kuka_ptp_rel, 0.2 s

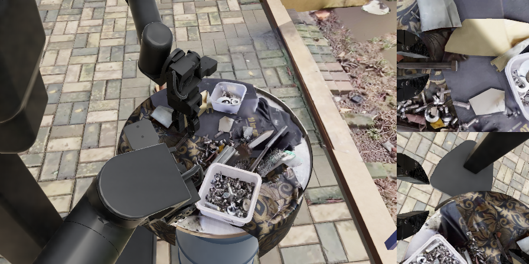R joints -62 -77 75 -142 -11 35 69, 267 -178 180, -15 31 -94, 91 42 -1, 45. L joints -60 51 -95 -122 154 -37 73, 333 157 40, 0 0 -100, 78 -63 0, 27. Camera 327 -510 824, 4 64 -77, 100 -6 0

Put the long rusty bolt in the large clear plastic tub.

R: GRIP(45.0)
L: PTP_REL {A1 -1.99, A2 -0.14, A3 -2.17, A4 -0.05, A5 1.56, A6 -0.58, A7 -1.33}
L: GRIP(27.9)
